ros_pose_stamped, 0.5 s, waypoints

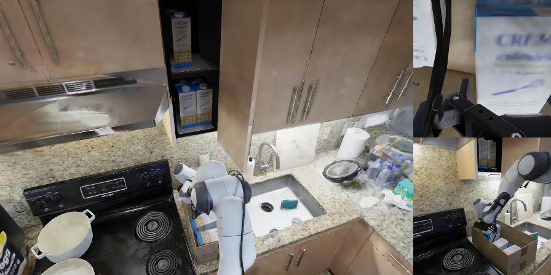R 712 -12 72, 15 -46 -87, 93 36 -4, 86. Camera -253 157 1198, 81 -15 -57, -18 -98 -1
pose: {position: {x: 0.7116, y: -0.0123, z: 0.0723}, orientation: {x: 0.543, y: 0.801, z: -0.156, w: 0.197}}
gripper: {position: 0.0856}

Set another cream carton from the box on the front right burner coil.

pose: {position: {x: 0.7184, y: -0.0116, z: 0.0656}, orientation: {x: 0.543, y: 0.803, z: -0.147, w: 0.197}}
gripper: {position: 0.0855}
